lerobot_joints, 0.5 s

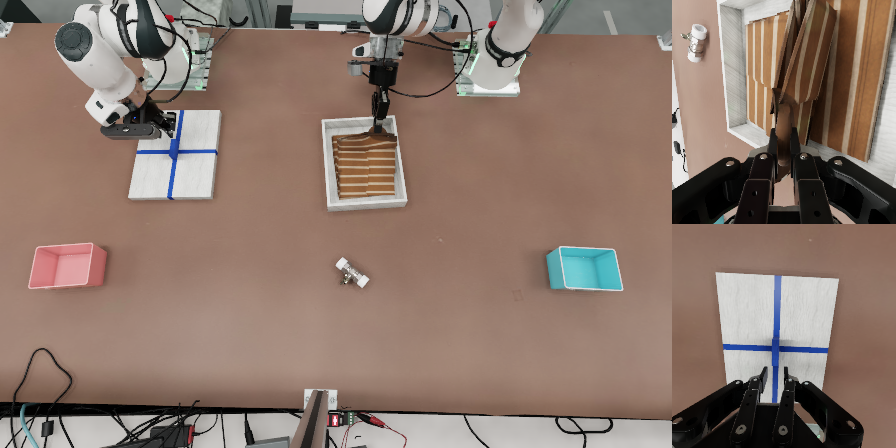R joints -10 -18 26 -169 15 146 -1, 295 -465 91, -9 -2 -100, 5 -100 1, 30. L joints 1 19 -70 -150 96 124 -62, 269 141 96, 71 -4 -70, -70 -8 -71, 12. Camera 837 30 933, -31 0 -95, -2 100 0
{"right_j1.pos": -9.8, "right_j2.pos": -18.4, "right_j3.pos": 25.6, "right_j4.pos": -168.5, "right_j5.pos": 14.8, "right_j6.pos": 146.5, "right_j7.pos": -1.3, "right_grip.pos": 34, "left_j1.pos": 0.9, "left_j2.pos": 18.8, "left_j3.pos": -69.7, "left_j4.pos": -149.5, "left_j5.pos": 96.2, "left_j6.pos": 123.7, "left_j7.pos": -62.2, "left_grip.pos": 13}

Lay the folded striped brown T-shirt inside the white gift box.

{"right_j1.pos": -9.5, "right_j2.pos": -18.4, "right_j3.pos": 25.2, "right_j4.pos": -167.8, "right_j5.pos": 15.9, "right_j6.pos": 147.5, "right_j7.pos": -1.3, "right_grip.pos": 34, "left_j1.pos": 0.0, "left_j2.pos": 19.8, "left_j3.pos": -69.3, "left_j4.pos": -149.0, "left_j5.pos": 99.7, "left_j6.pos": 124.4, "left_j7.pos": -64.9, "left_grip.pos": 0}
